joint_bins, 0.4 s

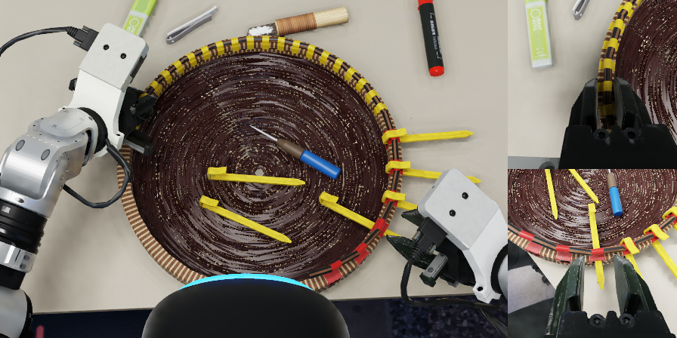R joints 11 -74 -1 -33 53 26 27, 232 -147 85, 48 65 -59, 80 -60 -2, 25. L joints -47 43 -26 14 -46 51 -11, 400 135 46, 65 -36 -67, -47 -88 1, 14. Camera -2 0 864, 36 1 -93, 1 -100 -1

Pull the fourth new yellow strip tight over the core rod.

143 131 122 146 115 102 153 79 128 128 128 128 128 128 128 0
